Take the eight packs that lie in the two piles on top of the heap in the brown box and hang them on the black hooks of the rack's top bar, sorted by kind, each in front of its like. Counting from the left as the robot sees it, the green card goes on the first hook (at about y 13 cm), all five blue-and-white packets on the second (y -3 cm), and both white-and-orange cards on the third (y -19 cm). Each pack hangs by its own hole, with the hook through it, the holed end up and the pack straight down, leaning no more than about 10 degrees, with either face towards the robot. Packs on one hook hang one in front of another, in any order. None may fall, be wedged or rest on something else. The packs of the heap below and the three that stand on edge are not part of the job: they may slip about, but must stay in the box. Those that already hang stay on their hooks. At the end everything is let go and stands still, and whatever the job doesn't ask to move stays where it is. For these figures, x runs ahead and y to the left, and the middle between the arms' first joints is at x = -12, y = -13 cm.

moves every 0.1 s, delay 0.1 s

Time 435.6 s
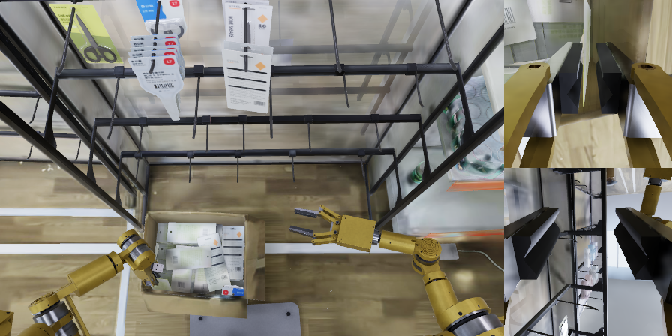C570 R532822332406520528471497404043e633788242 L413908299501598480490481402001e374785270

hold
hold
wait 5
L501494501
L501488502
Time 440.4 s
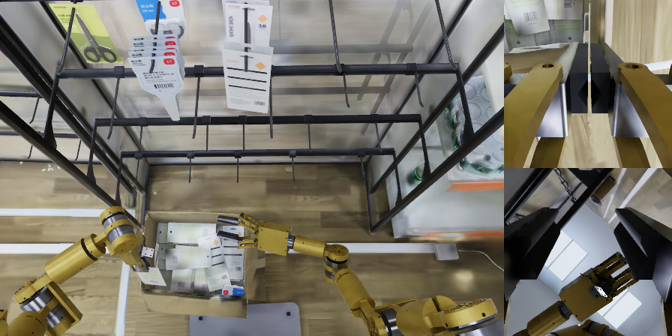C570 R474848334406521527494567426043e582790256 L414858305500598479490480403002e367780279

L516448517505499496499
L517468513505499496499
L515487510505499496499
L513495506504499497499
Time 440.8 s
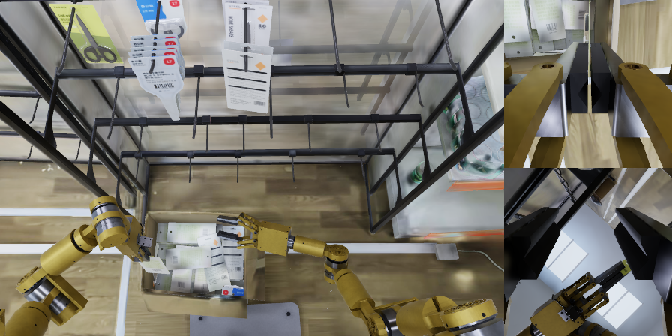C570 R474848334406521527494567426043e582790256 L421844310506599486491487401002e369777284

L513496504503499497499
L513495505503499497499
L513495505504499497499
L513495505504499497499
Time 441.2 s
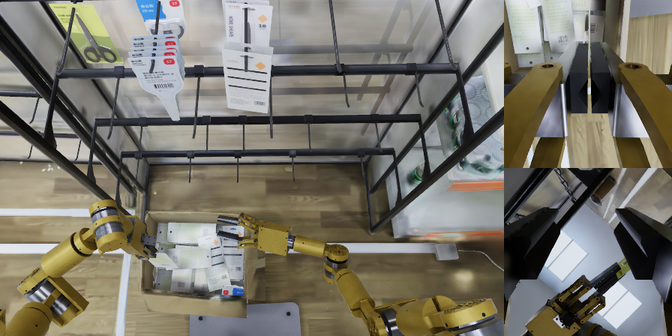C570 R474848334406521527494567426043e582790256 L426842313510599491492492401002e370778283

L510497503502499498499
L510498503503499497499
L512498505504499497499
L512499505504499497499
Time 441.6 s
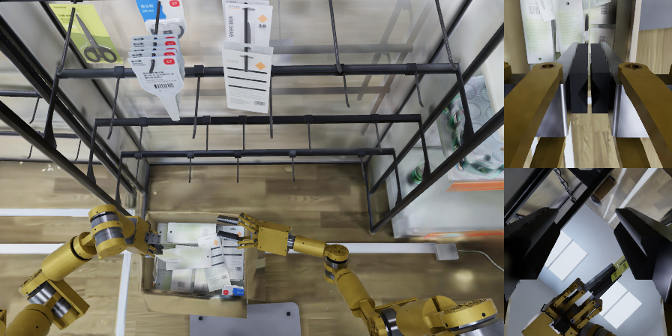C570 R474847334406521527494567426043e582790256 L430841315514599496494497400002e370779282

L513499505504499497499
L513499504504499497499
L514498505504499497499
L512498504504499497499
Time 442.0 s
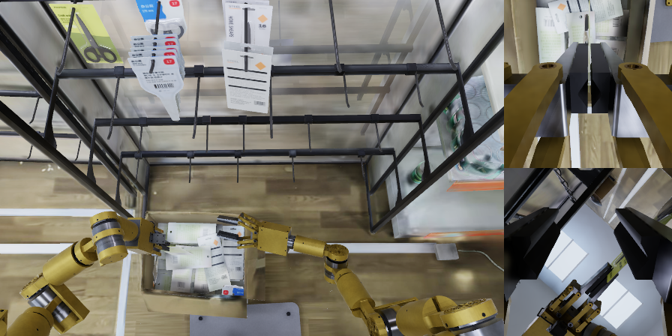C570 R474847334406521527494567426043e582790256 L436840317519598503496504400002e371780280

L511500505505500497499
L511502507507500498499
L511503507507500498499
L512503506507500497499
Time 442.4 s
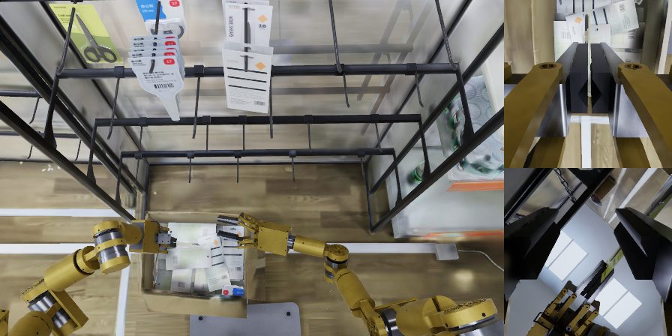C570 R474847334406521527494567426043e582790256 L442840321524596514497515401002e371782276

L510502506506500498499e502507486
L508504505507501499499e502508484
L510506507508502498499
L508508506509502498499
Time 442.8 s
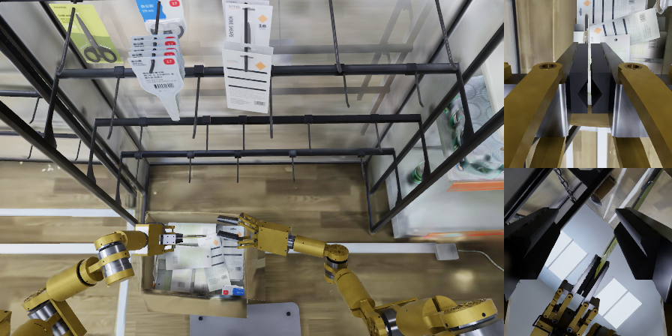C570 R474847334406521527494567426043e582790256 L446841324527594523496525403002e370784271

L506507506508501499499
L506508505508501499499
L507507508509502499499
L505509507509502500499
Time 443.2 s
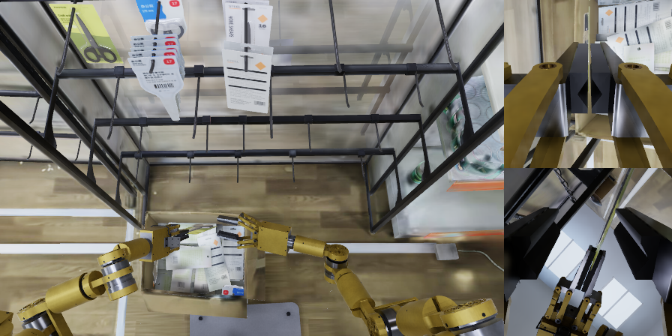C570 R474847334406521527494567426043e582790256 L450843329531588537495540409002e367786263

L505508506508501500499e498505481
L505508505507501499499e498505479
L507508506508501499499
L506509507509502499499
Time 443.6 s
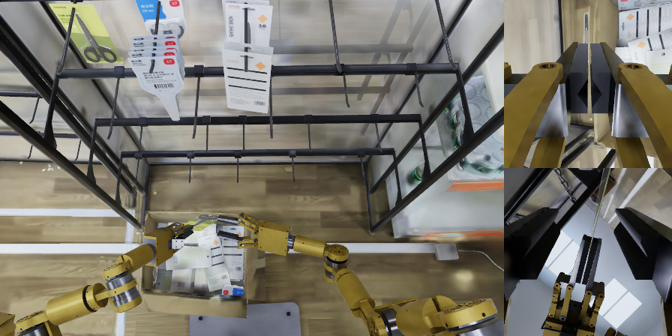C570 R474847334406521527494567426043e582790256 L453845333533582547495551414002e365788257

L505509505508502499499
L505507504508501500499
L510505503508501500499
L513504501509502499499
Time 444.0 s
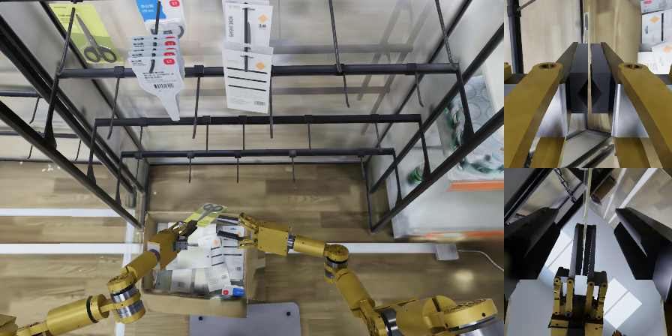C570 R474847334406521527494567426043e582790256 L456847336535575556494562422002e364789251

L510503501507501499499
L513497490
L520487484501501500499
L526481480
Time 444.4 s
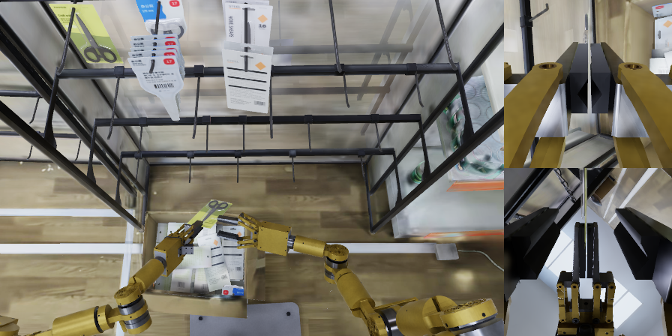C570 R474847334406521527494567426043e582790256 L462845333536571561494567426002e367790247

L524481480
L525479480
L525479480
L517488487
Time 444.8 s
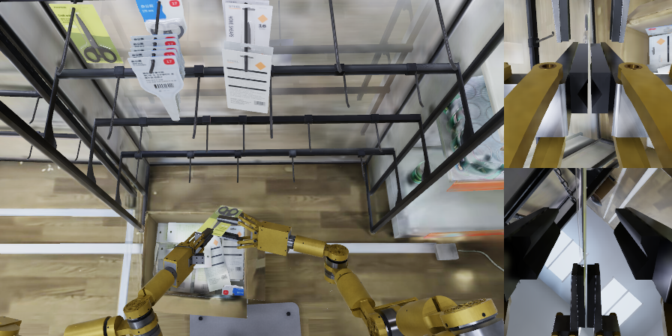C570 R474847334406521527494567426043e582790256 L471837325536571561494567426002e375791244

L507496495
hold
hold
hold
R500500500500500500460
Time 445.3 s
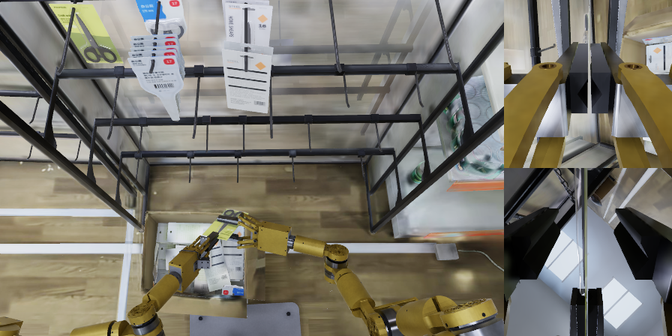C570 R474847334406521527494567426043e582790256 L473836323537570560494567426002e378791243

R500499500500500500460
R500500501500500500468
R500500500500500500488
hold
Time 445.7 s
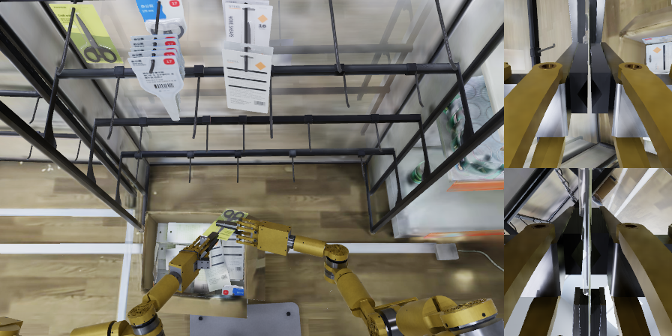C570 R474847335406520527493567426005e582790256 L473836323537570560493567426002e378791243

R500500500500500500495
R500500500500500500495
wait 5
L500500500500499500534
L500500500501499501534
L499496496500500500540
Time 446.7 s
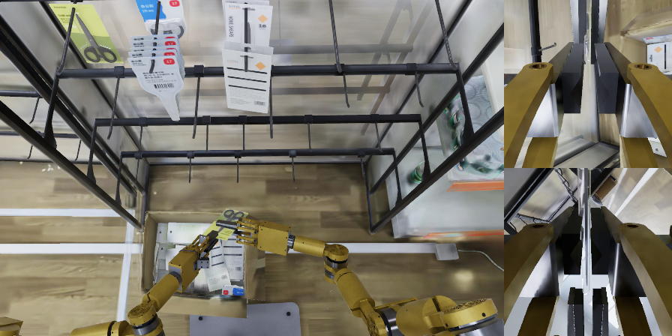C570 R474847335406520527493567426005e582790256 L473835324537570561494568427027e378791243

L497492492500500500533
L495490491500500500521
L496490490500500500509
L497493494
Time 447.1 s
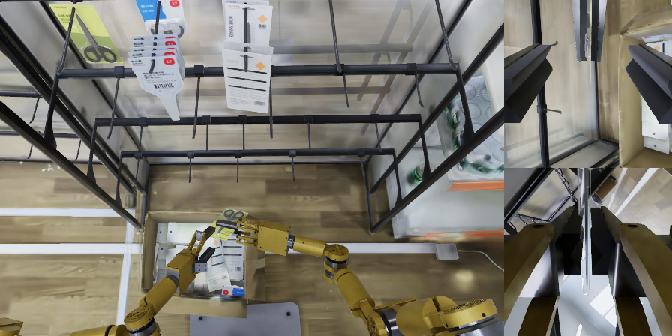C570 R474847335406520527493567426005e582790256 L471832321537570561494567426059e378791240

R500500501479504505495 L499498498492484486532
R500500500458509511495 L499500500484468472532
R500500500453510512495 L500501497482464469522e525497454
R500500500453510512495 L501503496481464469505e526494457
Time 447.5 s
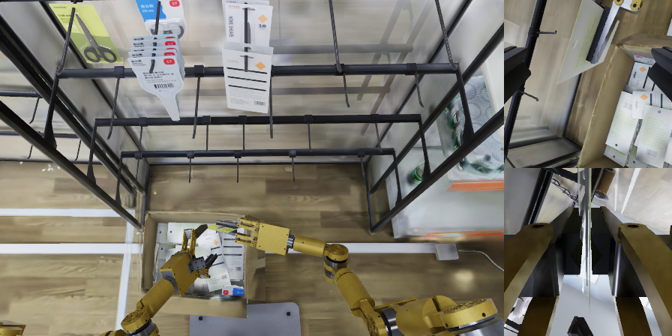C570 R474847334406520527477520405005e582790257 L471830321537569562542547422090e383790230

R500500501454510512495 L501503496481464468500
R500500500453511512495 L500502497481464468500
R500500500453511512495 L500503496481465469500e520491475
R500500500453510512495e504501501 L501502497481464469500e517492481
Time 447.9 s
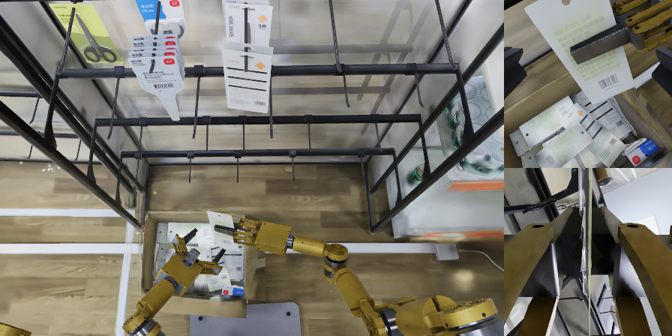C570 R473846335406520527467447422005e582790255 L471830320537570561588493454090e393788217

R495490490474505507495e508503487 L499491509490479484500
R491480479496500501495 L499482518498494498500
R489476474 L499475526501498501500e508508539
R489476475 L499473527501498502500e505508546
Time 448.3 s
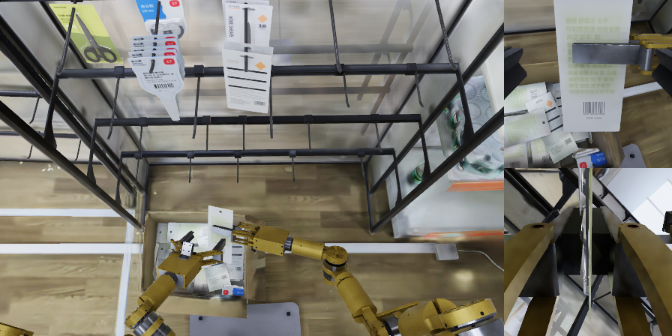C570 R471840330406520527467429438005e584791250 L470826325534572561594478474090e399787219

R493486484 L498481520503499502500
R498496494 L501491509
hold
hold
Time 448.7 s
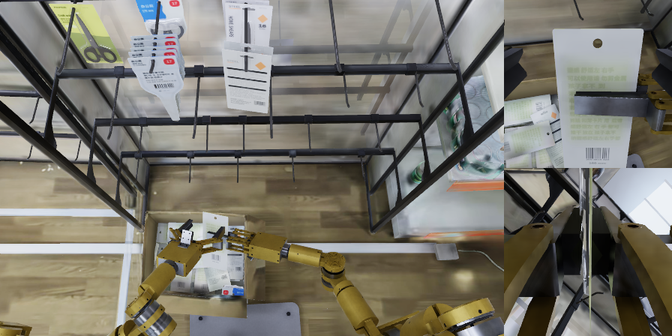C570 R469836326406520526468429438005e585791243 L470821330533571563594480473090e400789227

hold
R494494496
R487487491
R487484488
R491484487
R493485486
